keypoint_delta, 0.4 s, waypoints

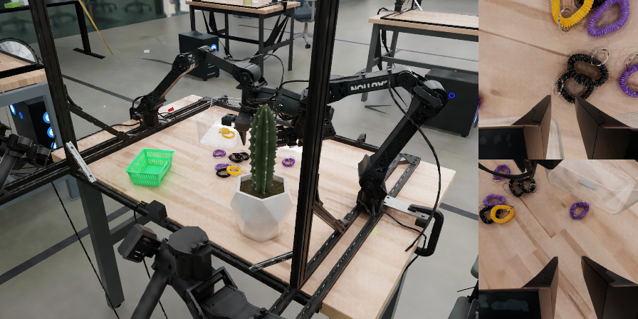R 165 540 1029, -15 82 55, 96 -1 28, 24. L 29 630 1220, -4 100 -8, -93 0 36, 23. Camera 695, 0 50 87, 100 0 0

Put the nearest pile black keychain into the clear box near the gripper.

R500500500496500499505500501 L500551491497501508502501498
